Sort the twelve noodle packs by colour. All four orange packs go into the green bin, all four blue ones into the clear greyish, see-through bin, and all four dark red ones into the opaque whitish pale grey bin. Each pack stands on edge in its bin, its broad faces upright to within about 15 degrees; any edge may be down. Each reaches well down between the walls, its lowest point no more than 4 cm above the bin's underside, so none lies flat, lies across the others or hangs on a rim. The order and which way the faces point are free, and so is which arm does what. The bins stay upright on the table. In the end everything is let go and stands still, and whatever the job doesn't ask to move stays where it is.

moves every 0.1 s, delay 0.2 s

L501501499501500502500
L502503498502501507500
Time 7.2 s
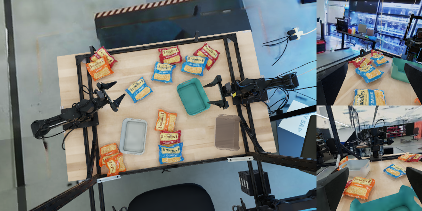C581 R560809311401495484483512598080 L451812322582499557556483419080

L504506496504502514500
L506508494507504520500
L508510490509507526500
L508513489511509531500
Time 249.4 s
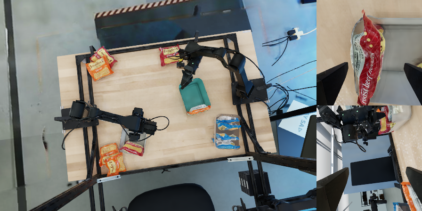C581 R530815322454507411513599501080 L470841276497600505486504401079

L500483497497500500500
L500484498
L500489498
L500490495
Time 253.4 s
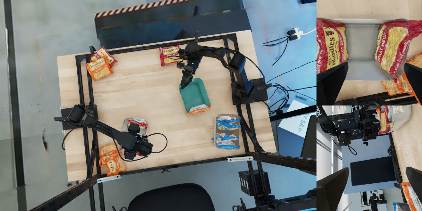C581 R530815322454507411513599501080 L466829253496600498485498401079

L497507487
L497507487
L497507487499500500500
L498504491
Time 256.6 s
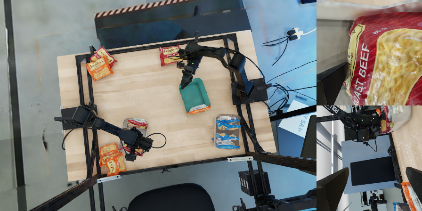C581 R530815322454507411513599501080 L463855241491592461488460409079

L500497498485500503500
L499499498491501502495
L498502497497500501495
L497504496500500501491
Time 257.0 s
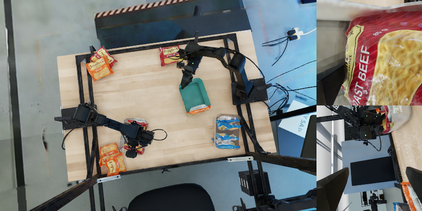C581 R530815322454507411513599501080 L464854240489582444490443418080

L497504496500500501491
L497502497499501501492
L497502498
L497502498
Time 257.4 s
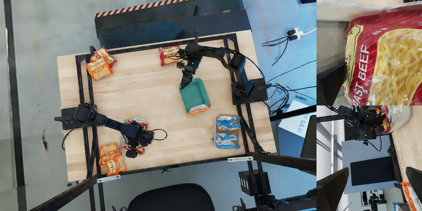C581 R530815322454507411513599501080 L464854239490582444490443418080

L497502498
L497502498
L497502498
L497501498
L498501499
L498502499
L498502498
L498501498
L497502499
L498502499
L498501503506500500509
L498500508513500499500
L499499508516500499514
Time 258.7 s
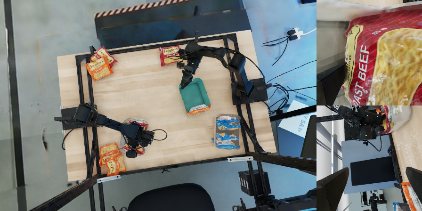C581 R530815322454507411513599501080 L464855239489582444490444418080

L502497506517500497500
L501496504517500497500
L501495504517500497500
L500491503514500498500
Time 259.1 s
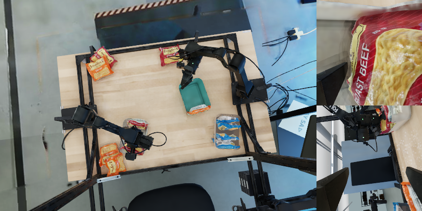C581 R530815322454507411513599501080 L464854241491592463488462408080

L500487502512500498500
L500485502510500498500
L500489502508500499500
L501489502506500499500
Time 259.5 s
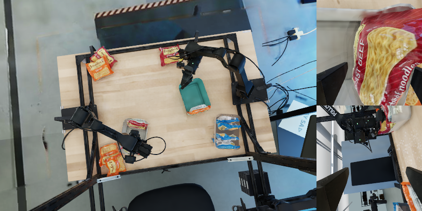C581 R530815322454507411513599501080 L464850242493598481486480403080

L501487502506499499500
L500485502506499499500
L500485502506500499500
L500490501504500499500
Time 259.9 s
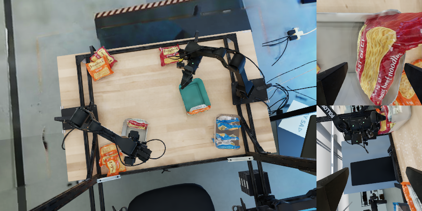C581 R530815322454507411513599501080 L464845243495599490486490402080

L501490501503500499500
L500489502
L500485502503500500500
L500485502503500500500
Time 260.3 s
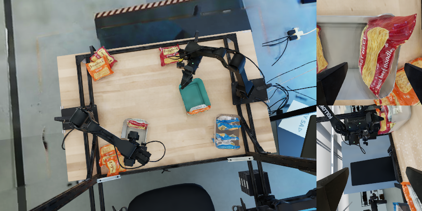C581 R530815322454507411513599501080 L464840243496600496486495401080

L501486500
L501488504501500500500
L501488507
L501488510502500499500
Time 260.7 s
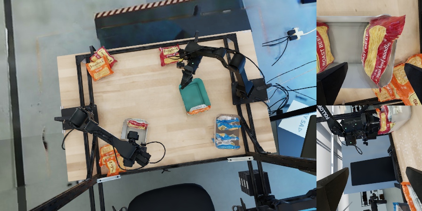C581 R530815322454507411513599501080 L464835244496600499485498401080

L501487509
L502487509
L501492506
L501493508
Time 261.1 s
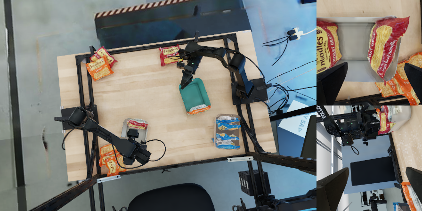C581 R530815322454507411513599501080 L465830247497600500485500401080

L501493510
L502491512
L502491513
L502491512
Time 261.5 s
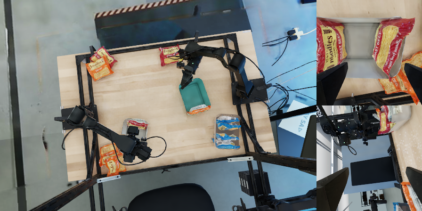C581 R530815322454507411513599501080 L465827251496600500485500401080

L502491512
L502493509
L500497504
hold
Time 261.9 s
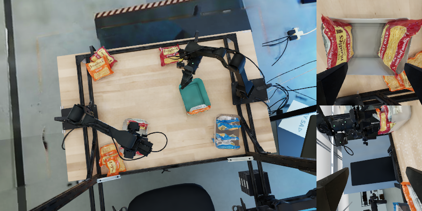C581 R530815322454507411513599501080 L466823255496600500485500401080

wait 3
L501503505
L503504510501500500500
L503506514
L503506514
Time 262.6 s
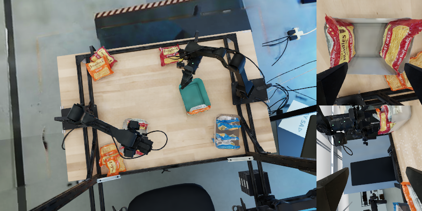C581 R530815322454507411513599501080 L467823257496600500485500401080

L503507513501500500500
L503507513
L503505510
L502505510501500500500
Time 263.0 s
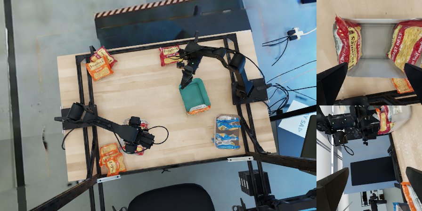C581 R530815322454507411513599501080 L468826262496600501485501401080

L503505512
L503507513502500499500
L503507514
L503507513
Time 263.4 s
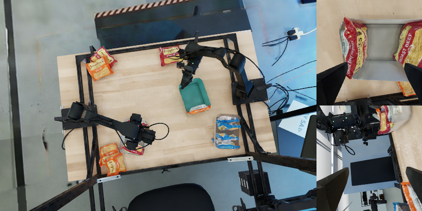C581 R530815322454507411513599501080 L469828267496600502485502401080

L503507513
L501505509
L501507506502500500500
L501511506
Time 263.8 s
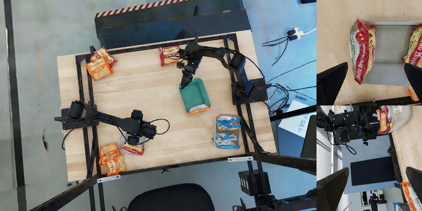C581 R530815322454507411513599501080 L470831272497600504485503401080

L501515506
L502515507501500500500
L501510504
L501510502
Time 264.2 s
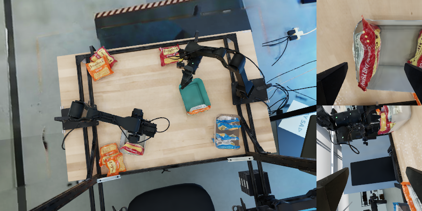C581 R530815322454507411513599501080 L470835274497600505485505401080

L500513501501500500500
L500516501
L499516501502500500500
L500512501
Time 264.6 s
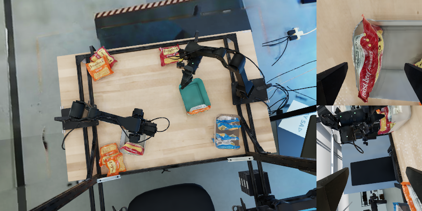C581 R530815322454507411513599501080 L470840275497600506485506401080

L500512502504500500500
L500512502505500499500
L500513502506500499500
L500512503505500499500
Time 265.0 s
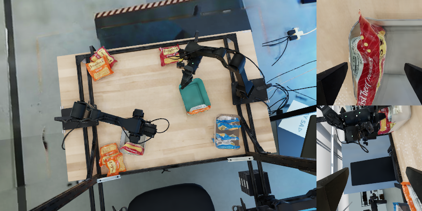C581 R530815322454507411513599501080 L470845275498599510485509402080

L500511503505500499492
L500510502505500500492
L500509502505500500495
L501508502505500499500
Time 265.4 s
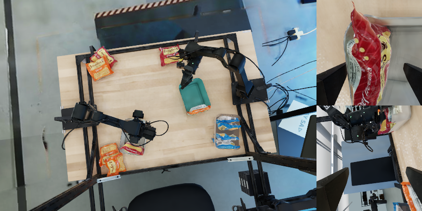C581 R530815322454507411513599501080 L470850276499599517485517403076

L501507502504500499500
L500506502504500500500
L500504501
L500504503505500500500
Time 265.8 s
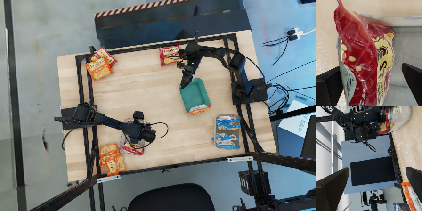C581 R530815322454507411513599501080 L470853277500597523484523404073

L501504504507500499500
L500504504509499498500
L500503503507500499500
L500502503508500499500
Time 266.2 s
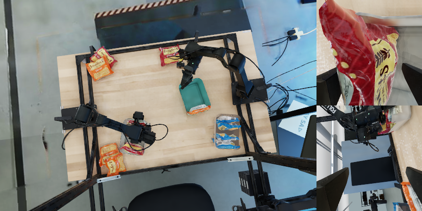C581 R530815322454507411513599501080 L471854278501595531485530406073

L500503504510500499500
L501503504509500498500
L501501504510500498494
L500500504512500499494
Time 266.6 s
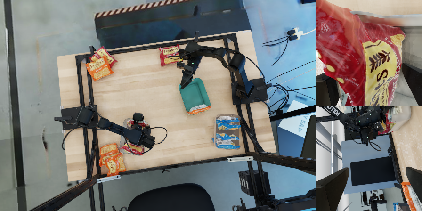C581 R530815322454507411513599501080 L471855279503591542485542410073

L500499504511500499493
L500499504508500499495
L501500505506500499493
L501501505504500500494
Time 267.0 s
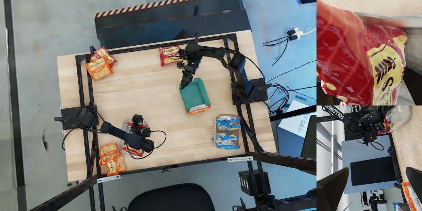C581 R530815322454507411513599501080 L471855281505584554486554417067

L500501504502500500495
L500501502
L499501501501500500506
hold
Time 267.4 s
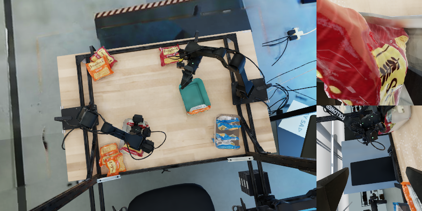C581 R530815322454507411513599501080 L471855282506582557486558419064

hold
hold
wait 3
L499499496494500501514
L499497490487500502506
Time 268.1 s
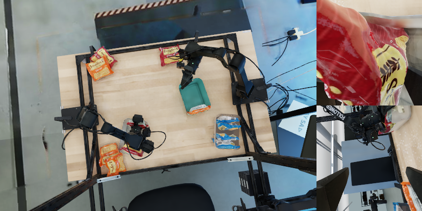C581 R530815322454507411513599501080 L471855282506581558486558420064

L499496490483500503506
L499496491483500503500
L500494494484500502500
L500494494483500502500
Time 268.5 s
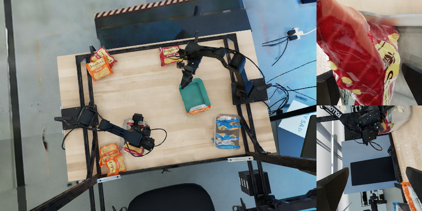C581 R530815322454507411513599501080 L470854279503590543485543411073

L500490495486500502505
L500487495488501501505
L501484494489501500500
L500489496493500501500
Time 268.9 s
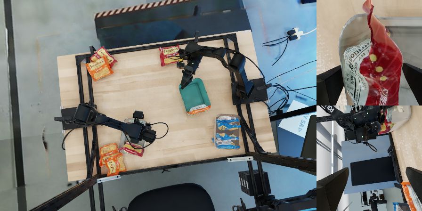C581 R530815322454507411513599501080 L470852277499597524485523404076

L500488497494500501500
L500487497494500501500
L500484497493500501500
L501484496493500500500
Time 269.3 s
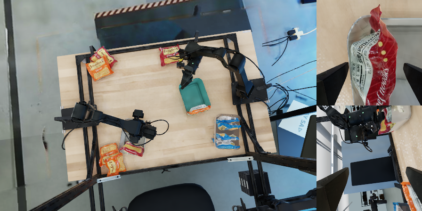C581 R530815322454507411513599501080 L470847276498599514485513402077

L500484497495500500500
L501484497496500500500
L501484498
L500484498497500500500
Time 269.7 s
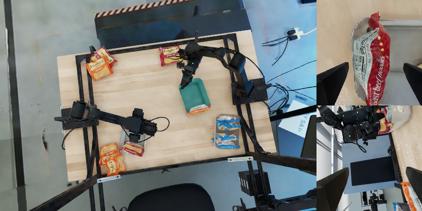C581 R530815322454507411513599501080 L470841275496600505486505401077

L501486498
L501486496
L500485493498501499500
L499485493
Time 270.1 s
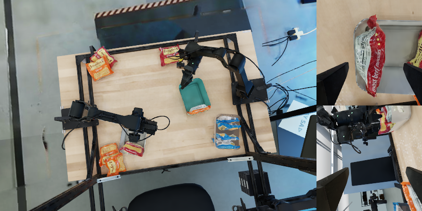C581 R530815322454507411513599501080 L470836274496600502486501401077

L500485494498500500500
L499486493
L499487491
L498489489
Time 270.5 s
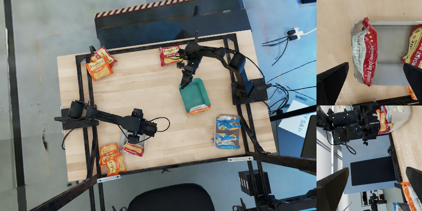C581 R530815322454507411513599501080 L470830272496600500485500401077

L499489488
L499489489
L499489489
L499489488
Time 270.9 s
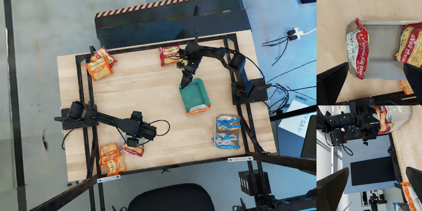C581 R530815322454507411513599501080 L469826268496600500485499401077

L499492492
L500496497
hold
hold
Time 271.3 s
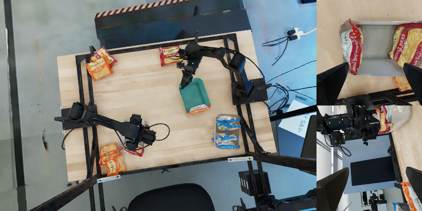C581 R530815322454507411513599501080 L469823264496600500485499401077

hold
R500501502502500499500
R503503506505499495500
R504505511509498491500
R504507516512499488500
R502507518513500490500
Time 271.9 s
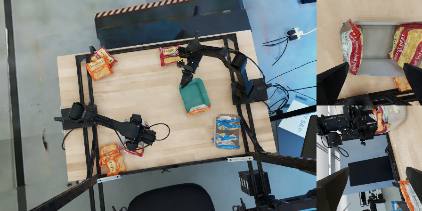C581 R531816324455513411518598505080 L469823264496600500485499401077

R501505514509501492500
R501502506504501497500
hold
hold
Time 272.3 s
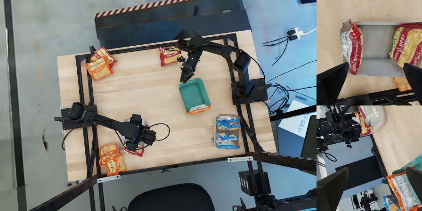C581 R532818329458530414530594519080 L469823264496600500485499401077

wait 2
R500502501501500499500
R500507506504501497500
R500513513507502494500
R499519521511505490500
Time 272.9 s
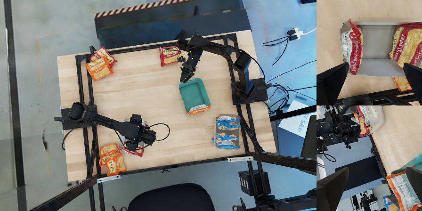C581 R532819330458532415531593520080 L469823264496600500485499401077

R498523529514508488500
R497526537516512487500
R496526544517515487500
R495524550517519486500
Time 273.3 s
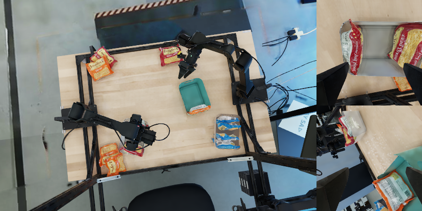C581 R531827339458550425546584530080 L469823264496600500485499401077

R495520555517522487500
R495515557517524489500
R496510557516525492500
R497504553514525494500
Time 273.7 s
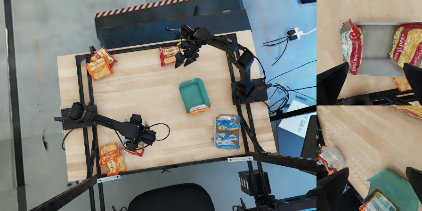C581 R530836359453574451568565533080 L469823264496600500485499401077

R498501546511522497500
R499500535508517498500
R500499521505510499500
R500499508502504499500
